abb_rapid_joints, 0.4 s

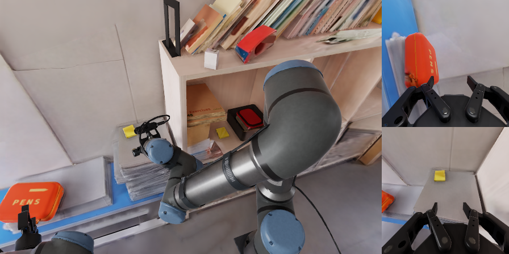R joints -29 -100 -132 -5 54 41, 501 3 302, 72 10 -69, 14 -99 0, 69. L joints -8 -170 -140 128 19 -78, 418 503 188, 98 18 -1, 5 -20 98, 87. Camera -116 11 993, 68 -23 -70, -32 -95 0
T_ROB_R: MoveAbsJ [-29.2,-99.6,-132.1,-5.4,54.4,41.2], vmax, fine, tool0;
T_ROB_R: g_MoveTo 69.5;
T_ROB_L: MoveAbsJ [-8.3,-169.6,-139.6,127.8,18.9,-77.7], vmax, fine, tool0;
T_ROB_L: g_MoveTo 87.1;

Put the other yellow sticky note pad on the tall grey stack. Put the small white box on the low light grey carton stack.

T_ROB_R: MoveAbsJ [-25.3,-78.5,-148.3,-16.3,58.3,49.2], vmax, fine, tool0;
T_ROB_R: g_MoveTo 69.6;
T_ROB_L: MoveAbsJ [-25.3,-151.5,-143.4,126.5,25.5,-75.2], vmax, fine, tool0;
T_ROB_L: g_MoveTo 87.6;
